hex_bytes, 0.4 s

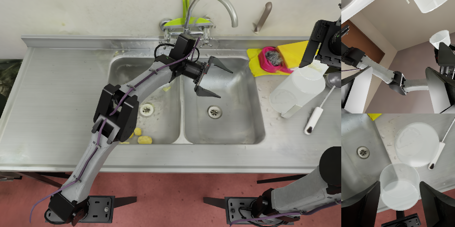R 404 431 327, 22 87 44, 93 -6 -35, 63. L 181 561 348, 93 21 -32, 37 -63 68, 86. Camera 864, 0 92 39, 100 0 0

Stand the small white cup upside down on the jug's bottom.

92094797A8768008264DC8118037B8800800800000
